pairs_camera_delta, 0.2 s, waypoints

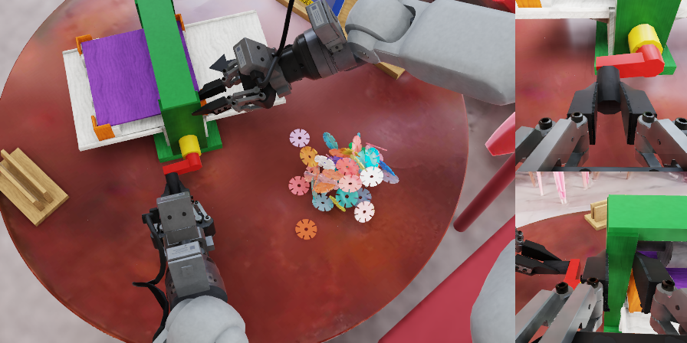R -91 -100 952, -91 36 22, -26 -88 39, 21. L -131 25 986, -23 -62 75, 97 -23 10, 20. Camera 971, 0 -41 -91

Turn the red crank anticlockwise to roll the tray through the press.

R: grip=-21 | L: position x=+4 y=+7 z=+19 rotation rx=-0.3 ry=-0.3 rz=-0.1 grip=-20
